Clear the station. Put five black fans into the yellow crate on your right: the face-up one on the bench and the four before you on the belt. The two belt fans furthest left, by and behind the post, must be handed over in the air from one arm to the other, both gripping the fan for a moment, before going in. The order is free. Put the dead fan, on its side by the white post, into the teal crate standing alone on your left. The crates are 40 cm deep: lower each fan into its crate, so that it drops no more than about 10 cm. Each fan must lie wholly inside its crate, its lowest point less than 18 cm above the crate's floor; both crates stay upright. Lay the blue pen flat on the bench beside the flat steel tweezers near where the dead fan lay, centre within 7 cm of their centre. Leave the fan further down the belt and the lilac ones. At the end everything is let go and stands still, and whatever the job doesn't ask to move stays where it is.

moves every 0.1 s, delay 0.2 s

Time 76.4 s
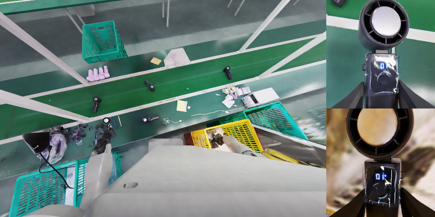C571 R657784252501600500557499418050e626633211 L396691273470573562590500544040e443620140 E500571

R500502498
R499502498
R498502499
R499491499501500498500
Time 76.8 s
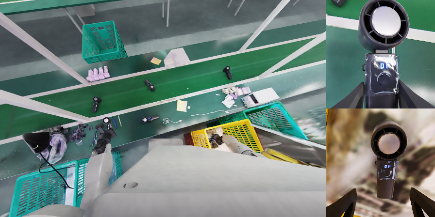C571 R656784253501600501558500418065e626633211 L396691273470573562590500544040e443620140 E500571

R500489499
R502479497502500497500e521486468
R507472495502500494500e525481463
R501470499503499494500e526478465
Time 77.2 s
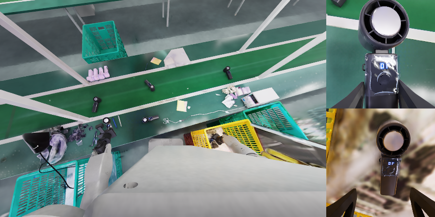C571 R655781253503600502557500418065e630630205 L396691273470573562590500544040e443620140 E500571

R501466493502499493500e528474465
R501473494502500495500
R502468494503500494500
R502474497502500495500
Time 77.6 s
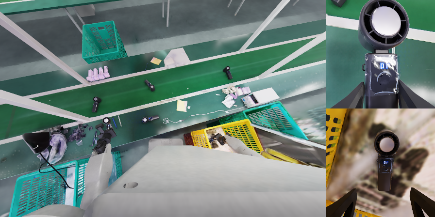C571 R656769254511599506558498418065e638623194 L396691273470573562590500544040e443620140 E500571

R500465500504499494500
R503474498502500495500
R500465498503500494500
R503474497502500494500
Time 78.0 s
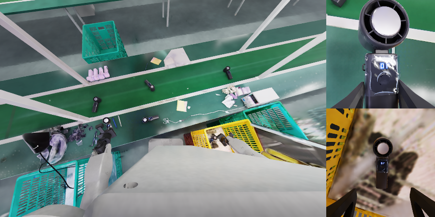C571 R657756254520597511557497418065e646614187 L396691273470573562590500544040e443620140 E500571

R499464498503499493500
R502475497502500495500e510484488
R500463498503499494500e514475486
R502453495504500490500
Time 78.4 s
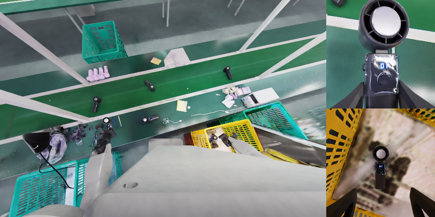C571 R658744254528595514557495418065e652604183 L396691273470573562590500544040e443620140 E500571

R498441495505499488500
R501438496505498488500
R502437497505499488500
R502436497505499487500e533441528
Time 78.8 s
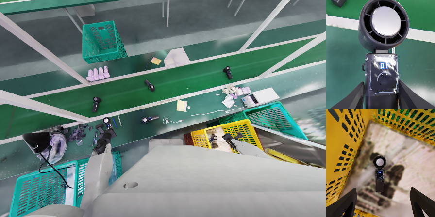C571 R658725254540589520555494417065e659592180 L396691273470573562590500544040e443620140 E500571

R500434497505499487500e534435544
R501428498505498486500e535427564
R501444501504499489500e526443554
R499460500503499493500e518459542
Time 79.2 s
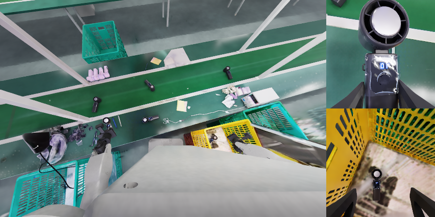C571 R659706254552581526554492417065e668575186 L396691273470573562590500544040e443620140 E500571

R498476499501499496500e510474528
R498492496
R499501497
R500503497
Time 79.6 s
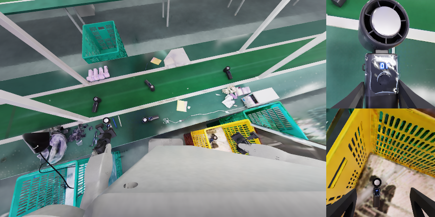C571 R659693256557576530555491417065e674562198 L396691273470573562590500544040e443620140 E500571

R500502498
R500502498
R500502498
hold
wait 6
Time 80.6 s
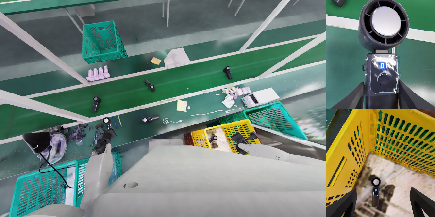C571 R659693255558576529555490417065e674562198 L396691273470573562590500544040e443620140 E500571

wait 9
R496501507502496499526 L510501506502504501490
R492500513504492498526 L520501512504508502490
R487499519506489498515e499508501 L530501517506511502490
R486498522507488498500e499507505 L532502518506512502490e504504502
R489496524507489498500 L523502514505509503490e508506503
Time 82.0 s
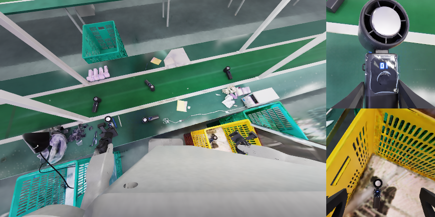C571 R657693256557575535560491420089e674564197 L401690277473569567592500538040e442620140 E500571

R489493532509488497500 L523503513505508503490
R486495531509487497500 L529502516506510502490
R485498522506488498500e499509502 L528502516505511502490
R484501516505488498500e499508503 L526501516505511503490e499506506
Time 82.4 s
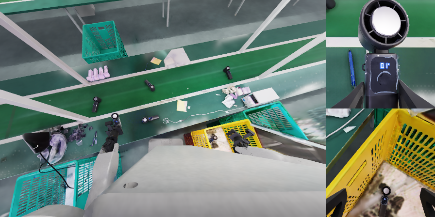C571 R653691264553569549571495430089e673566197 L412690283480563575597501525040e443621141 E500571

R485497524507486497500 L528500518506512504490e500508507
R488493531509488497500 L526501516506510502490
R486495525508488497500 L530502515505510501490
R482498520507487497500 L530502516506512503490
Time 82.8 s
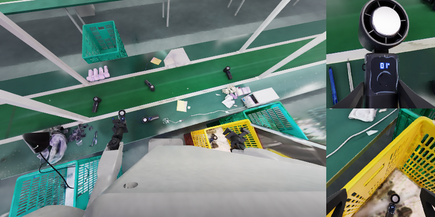C571 R646691270546563563582497443089e672569196 L423690289490557582600504509040e441622143 E500571

R484501513505489498500 L524500515505510504490
R484500515505489497500 L525500515505510503490
R481498519507486496500 L530501516506512503490
R483498517506488497500 L526502513505511503490
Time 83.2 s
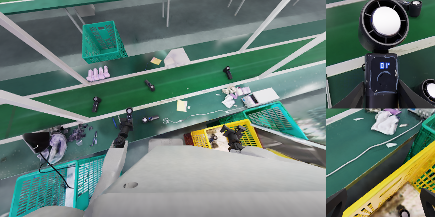C571 R640689277537556574590498457089e671573194 L434690295501551586600506496040e438624146 E500571

R483498515505488497500 L525501514505511504490e495509512
R479498515506486495500 L528500515506512504490e495509513
R482498513506489496500e493515489 L524501513505510503490
R480499512506489496500e492517487 L527501512505511503490
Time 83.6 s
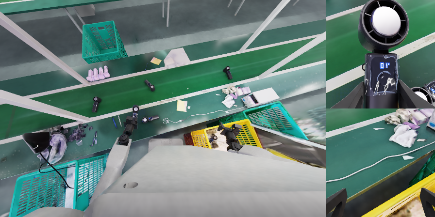C571 R633688283526547584596495473089e669577192 L445690300512545589597512481040e435626150 E500571

R475500509506486495500 L529501513506512504490
R480504503503489496500 L522501511505510503490
R480500507504490495500 L526500512505511503490
R475496512507486493500 L530500512506512505490
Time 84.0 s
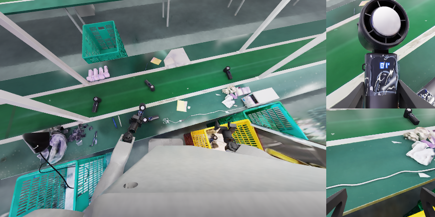C571 R625687287513539591599491489089e667582189 L457690304524539589593517467040e432629155 E500571

R480497510506489495500e492514491 L522501510505509504490
R479499507505490495500e491515489 L524499509505511504490
R473501502505487492500 L529501509506513506490
R478503499503490495500 L520501507504510505490
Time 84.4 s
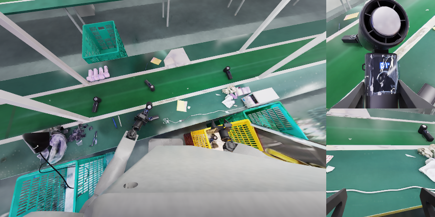C571 R617684292502530595598483504089e665586187 L467689308535535587586524455040e429631161 E500571

R479500503504490495500 L521499509504509504490
R474496507507487491500 L526500509506512505490
R467496506508483489500e491515495 L534501508507516507490
R466497503508484490500e490516494 L532499510506516507490
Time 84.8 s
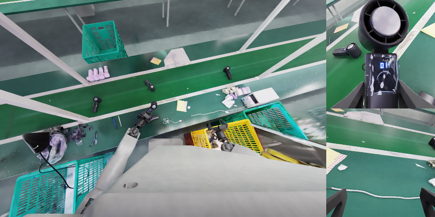C571 R607685291489525596595473517089e662590185 L477689311546533583576533445040e426633167 E500571

R466499499507486489500 L529499510506515508490
R467500498507486488500 L528500510506515508490
R468498500507486488500 L528500508506515508490
R470496502508486487500 L529500507506515508490
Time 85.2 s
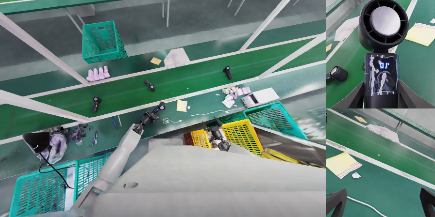C571 R594683292472518594583456534089e659594184 L490690313560532573558545432040e423636176 E500571

R470496502508486487500 L528500507506515508490
R470496501508487487500 L527500507506515508490
R469498498508487486500 L526499507506515509490
R470497498508487486500 L525499507506515509490
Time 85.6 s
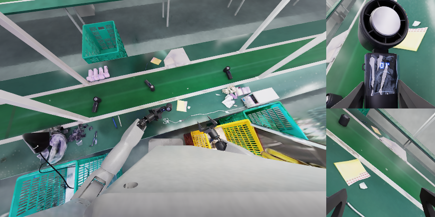C571 R582681292457515589566438543089e658597186 L502690314571535561537556425040e421638186 E500571

R470496499508487487500 L525499507506514509490
R471496499509488486500e496508503 L525499507506514509490
R469498506508490487500e492515503 L524499506505513508490
R466501512506491490500 L521499506504512507490
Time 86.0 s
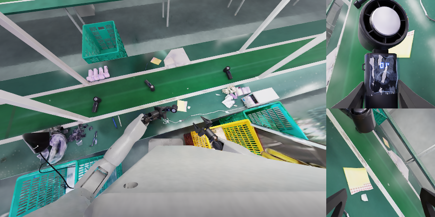C571 R570681290445516582544422545089e657600188 L513690315578541548513564425040e420639197 E500571

R470500515505493493500 L516500506503509505490
R478500519504497496500 L513500505503507504490
R484503518502499498500 L510500503502505503490
R486503515 L509500502502504502490
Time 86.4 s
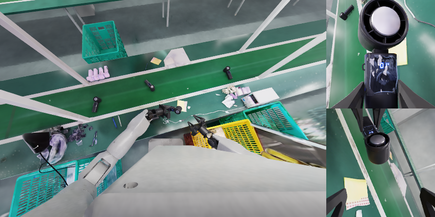C571 R558680293438517576529414543089e653606189 L521690316580547537494568427040e420640206 E500571

R488504512 L509500501501504501490
R491504510501499498500 L508501501501503501490
R493504508 L506501501501502501490
R494503507 L506501501
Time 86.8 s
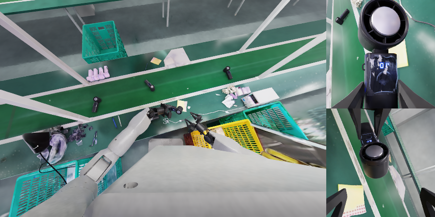C571 R553681298437517576528414542089e650611191 L523690317580549533487569429040e421641209 E500571

R495503507 L506501500501502501490
R494503506 L506501500
R494503506 L506501500501502500490
R496503504 L504501501
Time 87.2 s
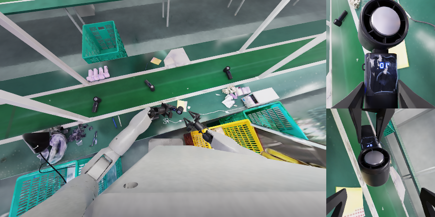C571 R551681301437517576527413542089e648613193 L525690317580550532484570430040e421641211 E500571

R499503502 L503501501
R500503501 L502501500
R500503500 L502501500
R500502500 L502501499
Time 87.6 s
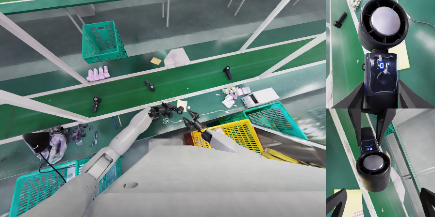C571 R550681302437517576527413541089e647615193 L525690318581550532483570431040e422641212 E500571

L502501499
L502501500
L502501500
hold
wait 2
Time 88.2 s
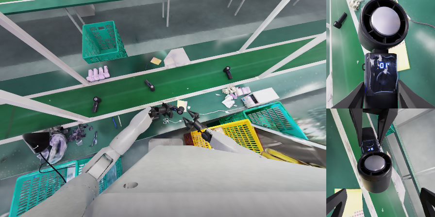C571 R550682302437517576526413542089e646615193 L526690317581550531483570431040e422641212 E500571

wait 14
L500502500
R491505504
R482509507
R484507507
R485503509
R489504510
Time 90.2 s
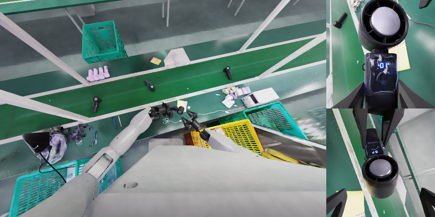C571 R546684303437518576526413542089e644617194 L526690317581550532483570431040e422641212 E500571

R490505512
R490503510
R493502505
R495502505
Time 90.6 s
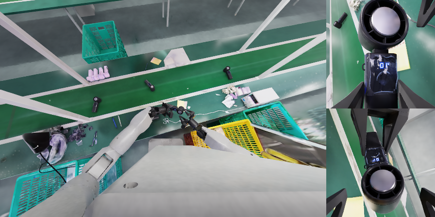C571 R542685307437517576526413542089e640621195 L526690317581550532483570431040e422641212 E500571

R496503505
R495503507
R494502507
R494502507
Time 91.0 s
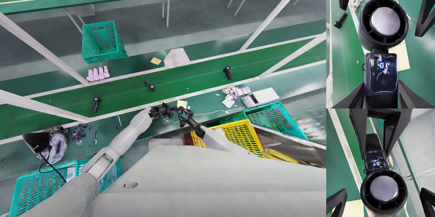C571 R540685308437517576526413542089e638623197 L526690318581550532483570431040e422641212 E500571

R496502504500500500460
R498502502500500500460
R500502501500500500460
R500502500500500500460
